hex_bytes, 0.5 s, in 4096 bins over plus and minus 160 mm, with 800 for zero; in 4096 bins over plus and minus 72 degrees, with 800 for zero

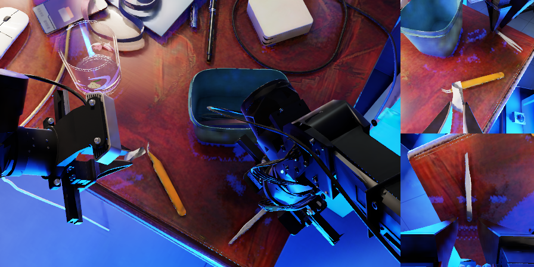R 127 675 162, 0 100 0, -64 0 77, 24. L -78 638 211, 80 58 15, 19 -1 -98, 12. Camera 689, 4 93 36, 100 -4 0

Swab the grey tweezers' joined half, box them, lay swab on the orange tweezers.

A587EB71F7F47307CAB91800800800800800800EA7
